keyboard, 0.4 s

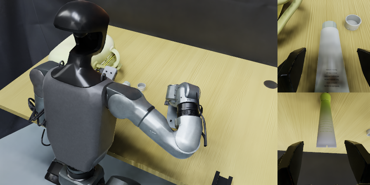R 143 677 717, 21 80 56, -95 2 32, 53. L -91 748 900, 40 50 77, 88 1 -47, 67. Camera 818, 0 65 76, 100 0 0

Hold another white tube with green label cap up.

R> d1 f9 w7 L> z2
